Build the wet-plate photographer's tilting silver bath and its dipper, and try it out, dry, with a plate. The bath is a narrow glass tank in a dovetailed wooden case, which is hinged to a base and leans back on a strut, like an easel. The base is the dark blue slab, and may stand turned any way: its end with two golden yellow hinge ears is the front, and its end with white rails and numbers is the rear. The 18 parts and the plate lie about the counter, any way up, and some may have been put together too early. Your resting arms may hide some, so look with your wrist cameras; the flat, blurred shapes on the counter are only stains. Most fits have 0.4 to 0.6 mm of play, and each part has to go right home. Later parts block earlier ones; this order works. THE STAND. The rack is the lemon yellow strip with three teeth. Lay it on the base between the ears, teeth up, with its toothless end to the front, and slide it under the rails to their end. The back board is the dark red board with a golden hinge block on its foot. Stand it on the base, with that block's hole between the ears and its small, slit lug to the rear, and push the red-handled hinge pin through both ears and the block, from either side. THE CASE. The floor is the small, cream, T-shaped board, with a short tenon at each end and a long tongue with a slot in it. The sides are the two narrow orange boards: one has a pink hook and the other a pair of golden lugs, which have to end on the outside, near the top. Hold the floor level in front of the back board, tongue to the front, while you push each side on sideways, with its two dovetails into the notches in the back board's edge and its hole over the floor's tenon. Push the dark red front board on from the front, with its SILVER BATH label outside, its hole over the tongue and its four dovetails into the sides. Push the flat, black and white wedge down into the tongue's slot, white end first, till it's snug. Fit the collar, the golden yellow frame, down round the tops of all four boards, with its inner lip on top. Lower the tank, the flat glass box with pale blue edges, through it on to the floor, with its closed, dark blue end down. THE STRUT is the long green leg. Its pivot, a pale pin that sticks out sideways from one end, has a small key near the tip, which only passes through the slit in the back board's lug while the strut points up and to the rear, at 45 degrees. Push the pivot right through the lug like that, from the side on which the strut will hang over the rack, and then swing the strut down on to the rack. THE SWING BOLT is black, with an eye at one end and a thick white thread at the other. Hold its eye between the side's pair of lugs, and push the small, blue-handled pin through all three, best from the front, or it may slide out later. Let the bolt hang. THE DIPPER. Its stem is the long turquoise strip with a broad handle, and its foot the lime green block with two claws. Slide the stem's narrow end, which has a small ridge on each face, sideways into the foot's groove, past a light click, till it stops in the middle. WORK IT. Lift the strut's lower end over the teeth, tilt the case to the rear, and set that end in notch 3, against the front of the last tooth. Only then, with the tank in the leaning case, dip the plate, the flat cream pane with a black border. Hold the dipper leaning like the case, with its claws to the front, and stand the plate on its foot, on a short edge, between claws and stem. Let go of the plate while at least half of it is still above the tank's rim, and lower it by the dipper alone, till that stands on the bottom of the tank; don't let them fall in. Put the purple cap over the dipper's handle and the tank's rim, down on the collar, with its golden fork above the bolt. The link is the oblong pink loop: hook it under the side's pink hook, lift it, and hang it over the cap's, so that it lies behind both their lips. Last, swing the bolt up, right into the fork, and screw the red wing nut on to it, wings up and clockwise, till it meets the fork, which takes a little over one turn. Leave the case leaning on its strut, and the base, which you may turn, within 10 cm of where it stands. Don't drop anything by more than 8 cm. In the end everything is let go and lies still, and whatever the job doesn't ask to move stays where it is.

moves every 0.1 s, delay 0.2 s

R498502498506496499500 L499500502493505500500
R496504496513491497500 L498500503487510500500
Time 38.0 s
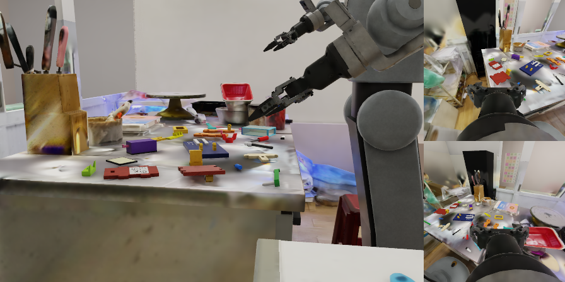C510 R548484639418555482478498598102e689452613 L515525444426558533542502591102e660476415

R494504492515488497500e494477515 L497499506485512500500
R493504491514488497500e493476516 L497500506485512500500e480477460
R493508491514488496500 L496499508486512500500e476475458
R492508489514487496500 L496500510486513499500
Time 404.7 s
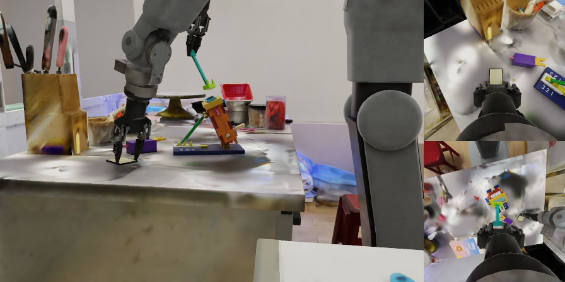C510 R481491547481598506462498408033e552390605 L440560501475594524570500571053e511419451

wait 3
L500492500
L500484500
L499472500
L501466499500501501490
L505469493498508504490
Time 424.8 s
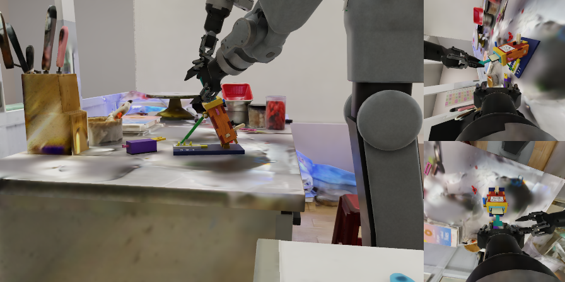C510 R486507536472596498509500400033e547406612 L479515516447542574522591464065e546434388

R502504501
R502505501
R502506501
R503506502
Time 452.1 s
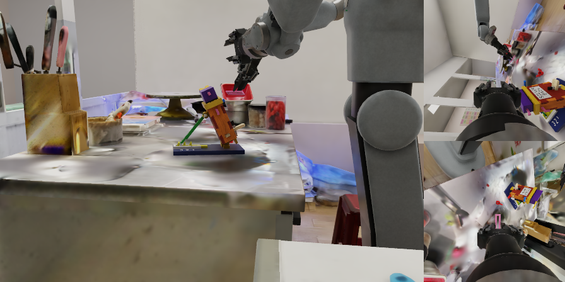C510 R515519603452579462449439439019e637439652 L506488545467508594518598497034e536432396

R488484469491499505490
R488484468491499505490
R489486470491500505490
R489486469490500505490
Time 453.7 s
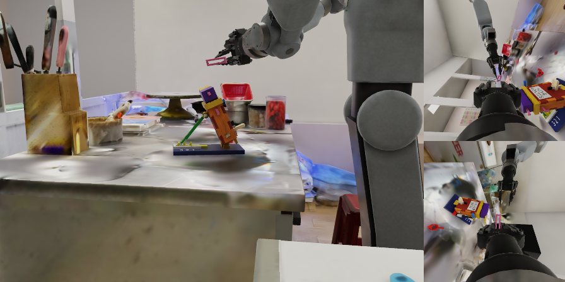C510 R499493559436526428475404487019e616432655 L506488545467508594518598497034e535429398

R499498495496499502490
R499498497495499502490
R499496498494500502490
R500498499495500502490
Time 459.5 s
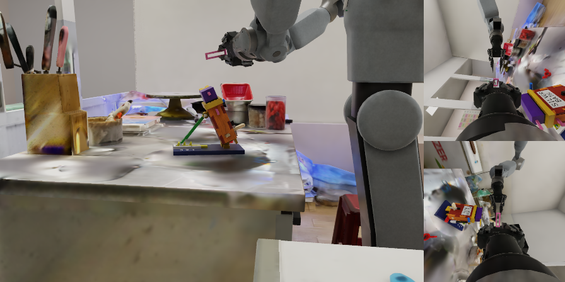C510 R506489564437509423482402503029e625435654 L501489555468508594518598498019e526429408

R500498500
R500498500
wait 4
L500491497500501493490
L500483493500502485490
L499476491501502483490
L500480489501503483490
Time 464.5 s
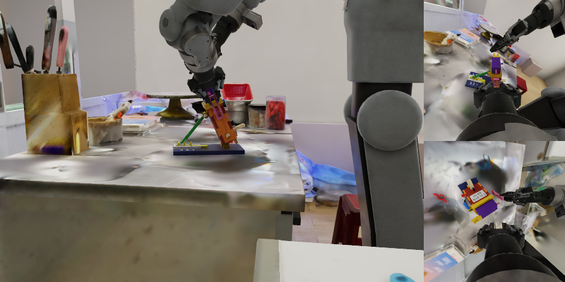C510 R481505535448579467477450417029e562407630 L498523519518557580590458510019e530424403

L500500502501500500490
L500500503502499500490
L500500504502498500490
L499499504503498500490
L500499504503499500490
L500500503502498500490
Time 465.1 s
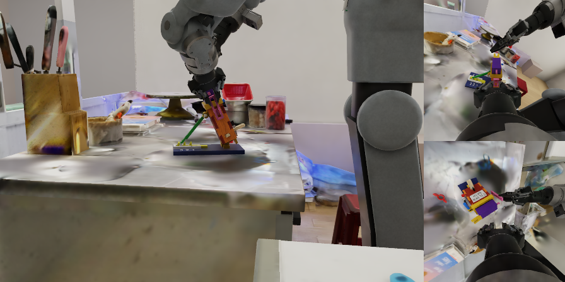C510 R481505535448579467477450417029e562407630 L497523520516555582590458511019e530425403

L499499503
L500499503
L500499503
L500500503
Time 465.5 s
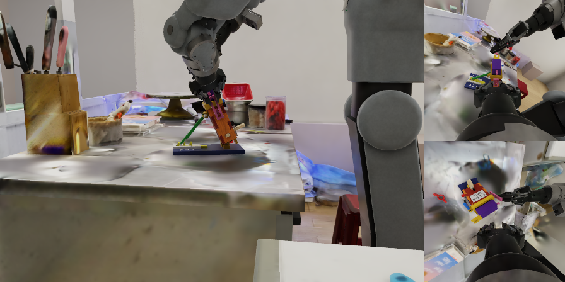C510 R481505535448579467477450417029e562407630 L497523521515554583590458512019e530426403

L499500503
L499499504
L498498504
L499498504
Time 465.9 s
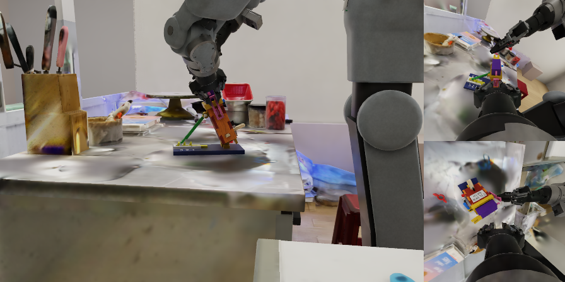C510 R481505535448579467477450417029e562407630 L497523522515554583590457512019e530426403

L499499504501500501490
L499499504
L499499503
L499499502
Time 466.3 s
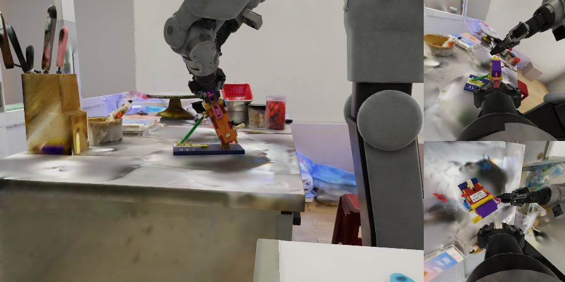C510 R481505535448579467477450417029e562407630 L497523524514553583590458511019e529426404

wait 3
L499497500
L498495500
L497494500500500499490
L497494499
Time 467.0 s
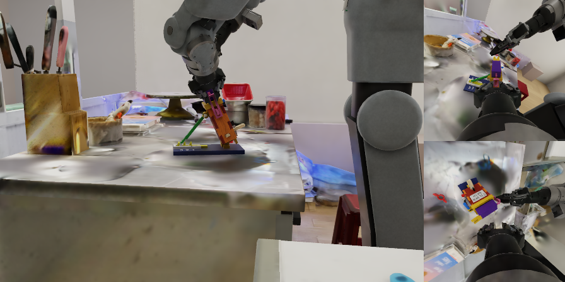C510 R481505535448579467477450417029e562407630 L497522524514553584590458511019e529426404

L496494499
L497494499
L498496500497501499490
L499497502494502499490
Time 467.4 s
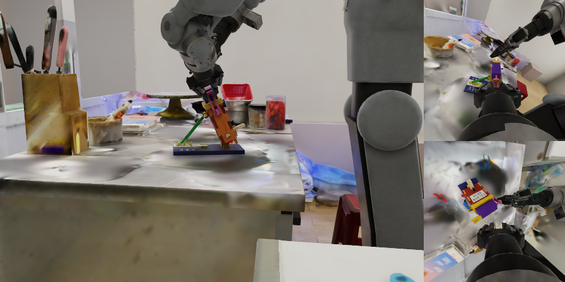C510 R481505535448579467477450417029e562407630 L495520524515554583590457511019e529424405

L499498503494503500490
L499499502495503500490
L499500501495502499490
L499500501495502499490
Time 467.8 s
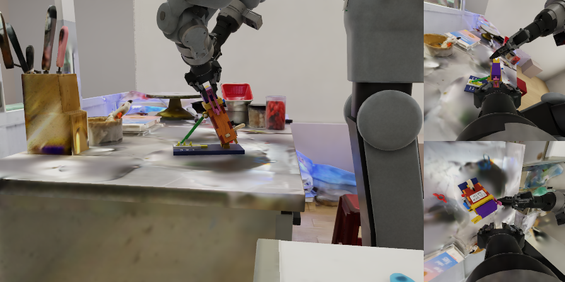C510 R481505535448579467477450417029e562407630 L495519525518559579590457511019e527422408

L499499501495502500490
L499500501495502500490
L499500501495503500490
L499500501494503499490
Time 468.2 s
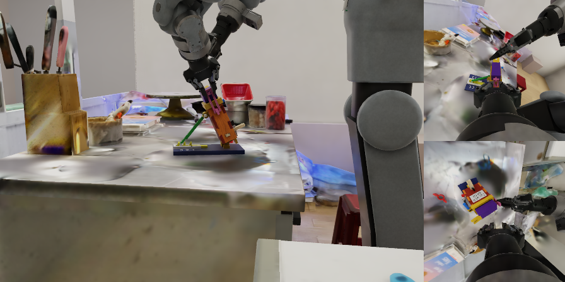C510 R481505535448579467477450417029e562407630 L495519526521565573590457511019e525419412

L499501500496501500490
L500502500
L502503499
L502503499
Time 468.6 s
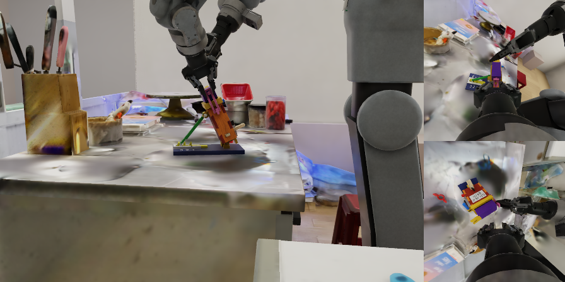C510 R481505535448579467477450417029e562407630 L495519526522568570590458512019e523417414

L502502499
L501502499
hold
hold
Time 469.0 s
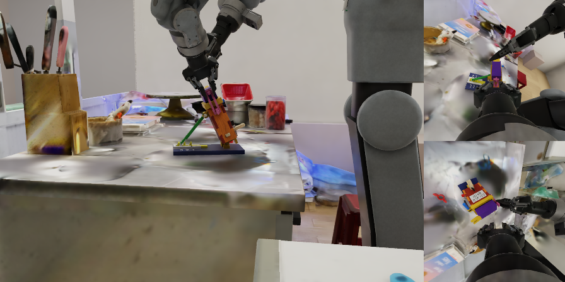C510 R481505535448579467477450417029e563406630 L495520526523568570590458512019e524418414

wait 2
R509496509504495503490 L500500499500500500514
R518492519509490506490 L500500500500500500511
R525496525509491506493 L500499500500500500509
R528502526508492505500
R527506522506493503500 L500500501
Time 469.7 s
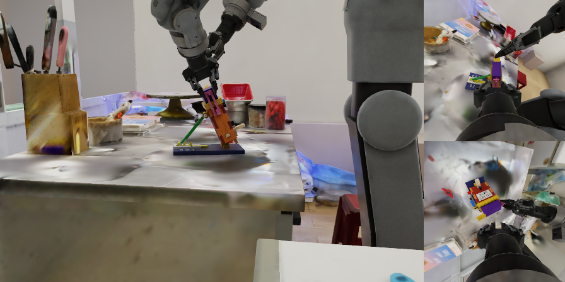C510 R486503541446578469489457410020e568404633 L495520526523568570590458512029e524418414

R525507521505494503500 L499497498
R525510523506494504500 L498494495
R525511521505495503500 L497494494
R525513520505495502500 L497491490
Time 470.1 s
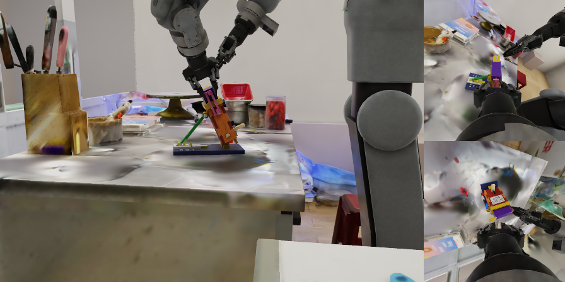C510 R497507552444578472501467406020e580404640 L495518525523568570590458512029e524417413

R525515522505495502500 L495487485
R524515520504495502500 L494487485
R523517519504495502500 L497481486500499504509
R522519520505495502500 L499473487500497508509
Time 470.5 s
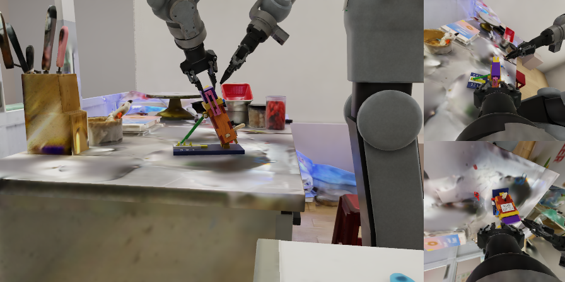C510 R506512561443578474510475404020e589407645 L493513520522568570590459512030e529414408

R521519519505496502500 L503470490500497509507e526483478
R520521517504496502500e522516511 L510470495500498509500e526483480
R520524517504495502500e521517510 L513468498500498509500
R520526516504495501500 L514469499500498508500
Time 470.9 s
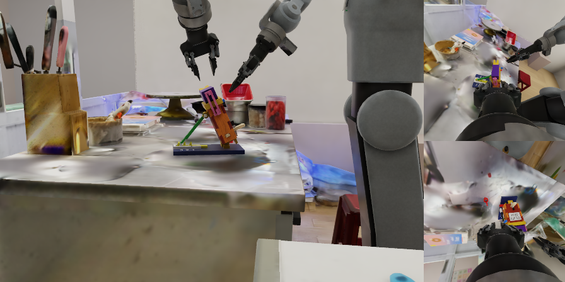C510 R512519568441577476517482403020e596411649 L493503516510570571594470516038e537410401

R518528514505495501500 L514470503499498509500
R515530514505496501500 L514471506499497510500
R513529513505496501500 L515471508500498509500e521486491
R508518508503498500500 L512483505500500505500e513483499
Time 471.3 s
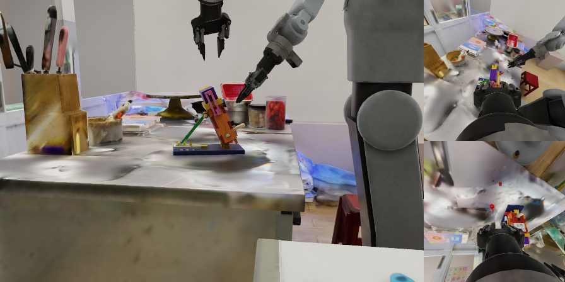C510 R518529574440577477525491404020e600416651 L496490516497571570596483521038e546406394

R505516505502498500500 L507493505499499505500
R502516504502497501500e492507500 L503497506499498505500
R504518504502498500500 L506495508499499505500
R502514503502499500500 L504496506499499504500e503485506
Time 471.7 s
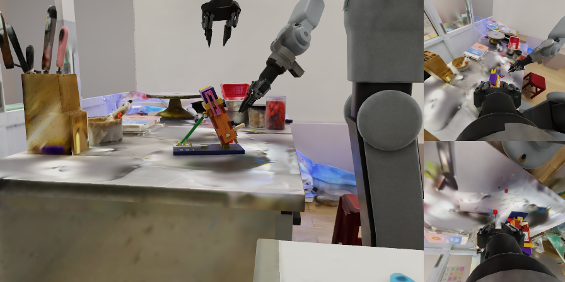C510 R520536577440577478529495404020e598418651 L499485519490571570597491523038e551402393

R501510502502498501500 L504497505499500503500e503482507
R500507502 L502499503
R502507502501499500500 L502498503500499502500
R502507501 L501498503
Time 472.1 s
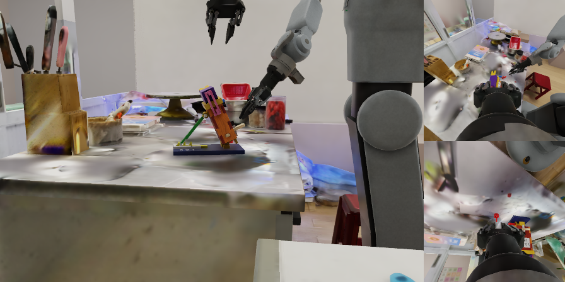C510 R520541578439577478531498405020e595420651 L500484521486571569597496525038e552398394

R501506501501499500500 L502498503500500502500e503487506
R501506501 L501498503e503485507
R500505501501499501500 L502499501499500502500
R500503501 L501500501
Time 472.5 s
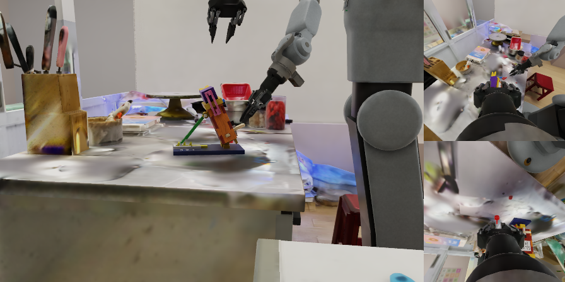C510 R520543578440577479532499405020e593421651 L500483522483570569597499525038e553396395

hold
Le501495503
Le501495503
hold
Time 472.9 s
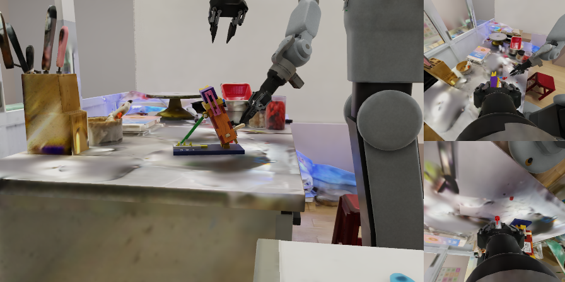C510 R520544578439577479533499405020e593421651 L501483522482570569597500526038e553394396

hold
hold
R496509498
R492516497500499499500
R494513498
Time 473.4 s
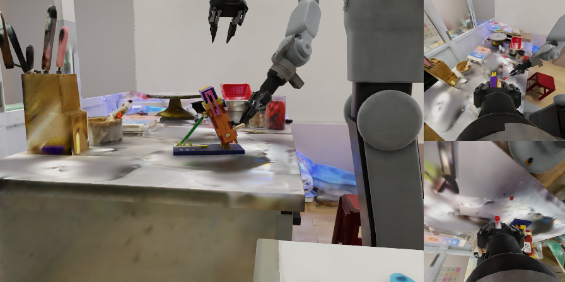C510 R520546578440577478533499406020e590422650 L501483522482571569597500526038e553393396

R494510498
R494510497
R493510498500499500500
R495505499
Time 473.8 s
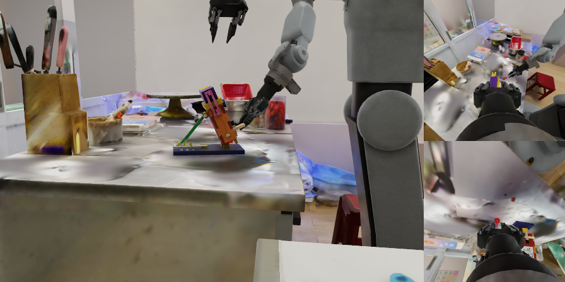C510 R517551577440577478534499406020e585424648 L501483522482571569597500526038e553393396

R496504498
R496504497
R497505498
R497504499
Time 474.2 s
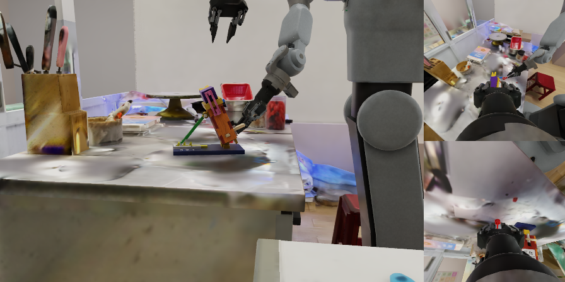C510 R516552577440577477534499406020e582426647 L501483522482571569597500526038e553393396

R497503499
R497503499
R497503499
R497503499
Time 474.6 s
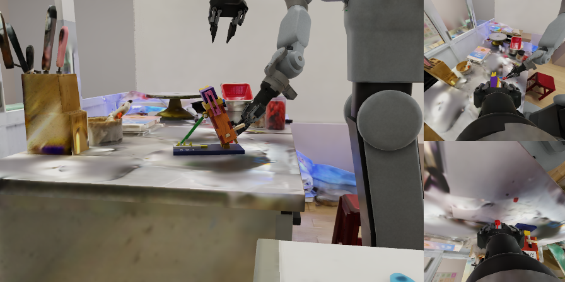C510 R515554576440577477535499406020e580427647 L501483522482571569597500526038e553393396

R497501499500500500480
R498500499500500500480
R499499499500500500489
hold
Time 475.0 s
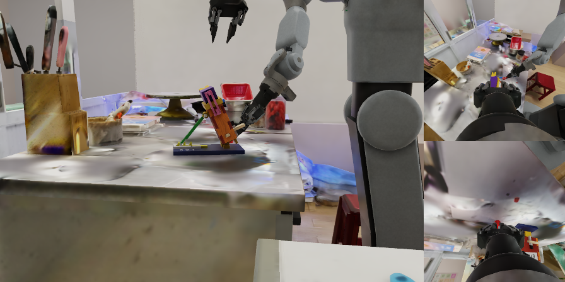C510 R514555576440577477535499406005e579427646 L501483522482571569597500526038e553393396

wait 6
R500492500
R500485500
R500473501
R501465501
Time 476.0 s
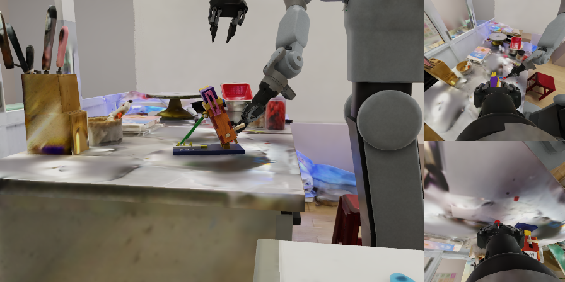C510 R514552576440577478535500406005e582425647 L501483522482571569597500526038e553393396

R505459507501492499495
R511458514502484497495
R508459517502484498495
R504460513502484498495
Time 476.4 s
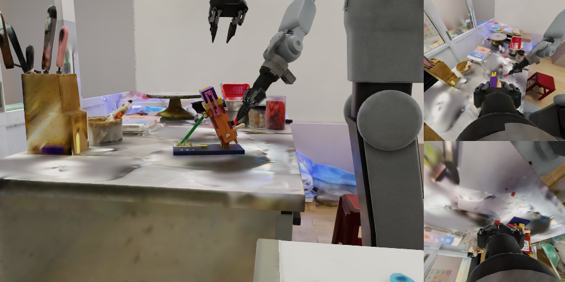C510 R518538578447580472547499412005e595415649 L501483522482571569597500526038e553393396

R503463505502483498495
R498464502502484499495e517477493
R497467496501483499495
R495469493501483500495
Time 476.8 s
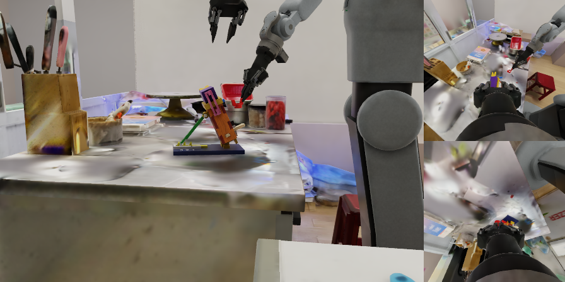C510 R521521578461583459570498429005e609404648 L501483522482571569597500526038e553393396

R492471489501482500495
R491472484500482500495
R489475480500482500495
R489477477499482500495
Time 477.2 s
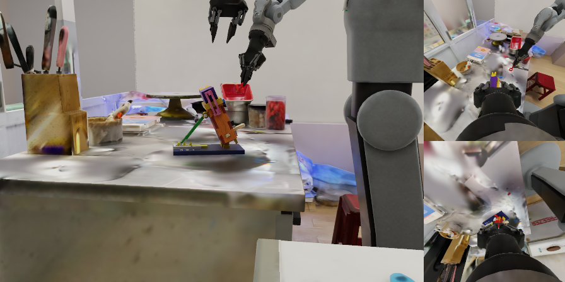C510 R519509572474583450586497450005e604395644 L501483522482571569597500526038e553393396

R486479475498482500495
R484480474498482500495
R483483473498483501495
R482485472497484501495
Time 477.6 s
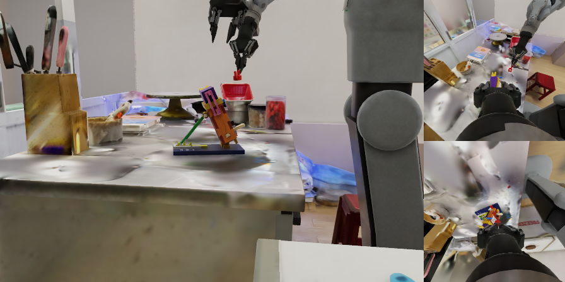C510 R516501562487581443596495471005e594391638 L501483522482571569597500526038e553393396

R488491482498489500495
R486491482498490501495
R484489476496486501495
R485491481497489501495
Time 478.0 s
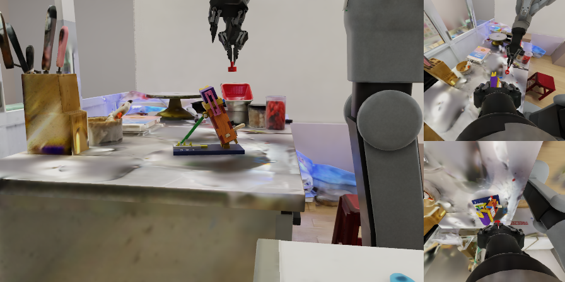C510 R511496552498579439599496490005e581389632 L501483522482571569597500526038e553393396

R484493484497491501495
R485493481496490500495
R484494482496490501495
R489497490498494501495
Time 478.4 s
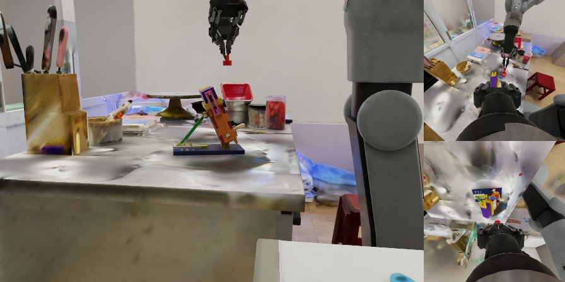C510 R505492543508575435600496508005e572390627 L501483522482571569597500526038e553393396

R491497493498496500495
R491497492498495500495
R490498493498495501495
R492498494498496501495
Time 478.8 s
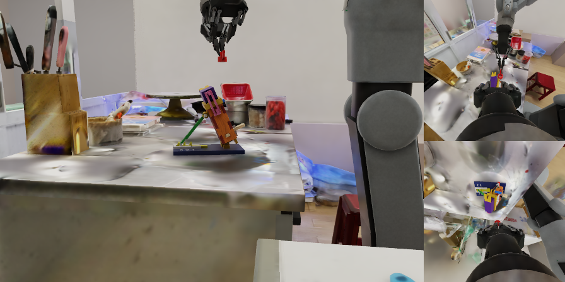C510 R501490539513573433599498517005e565392623 L501483522482571569597500526038e553393396

R494498495499497500495
R495499496499497500495
R496499497
R496499498499498500495
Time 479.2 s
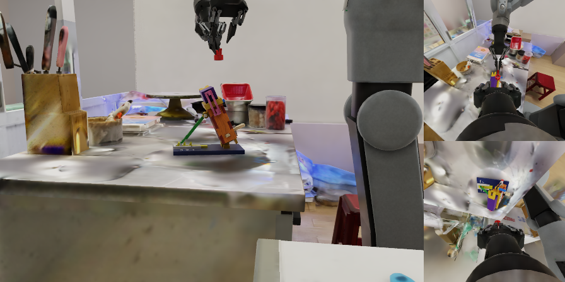C510 R499489536516572433598499522005e561394621 L501483522482571569597500526038e553393396

R497499497499497500495
R496499497
R497500498499499500495
hold
